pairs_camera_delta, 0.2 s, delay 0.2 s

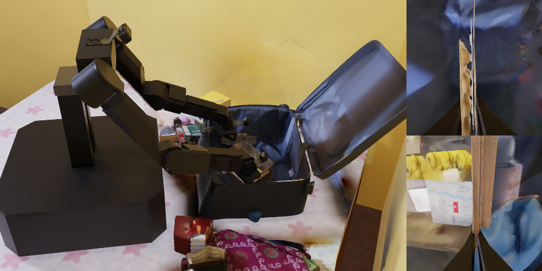R 192 194 1857, 20 61 77, 57 56 -60, 4. L 145 12 2160, 35 64 69, -4 74 -67, 14. Camera 1318, 0 -83 -56

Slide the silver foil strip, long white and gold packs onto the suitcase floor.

R: grip=-4 | L: position x=-3 y=+19 z=+8 rotation rx=-0.2 ry=-0.6 rz=+1.0 grip=-2
